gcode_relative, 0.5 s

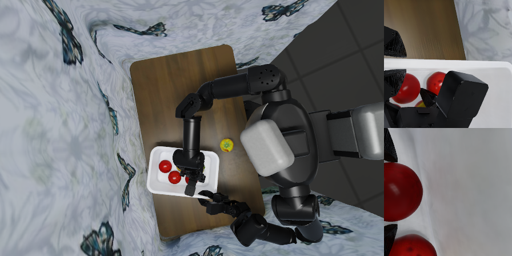R 364 143 22, 18 32 -93, 89 -46 1, 82. L 334 216 168, 64 -19 -74, -29 -96 0, 15. Camera 321 -65 1444, -1 -5 -100, -98 18 0

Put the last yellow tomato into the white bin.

T1 G91 G1 X0.4 Y0.0 Z1.7 A0.3 B0.3 C0.2 S88.9
T2 G91 G1 X0.0 Y0.0 Z0.0 A0.0 B0.0 C0.0 S8.8
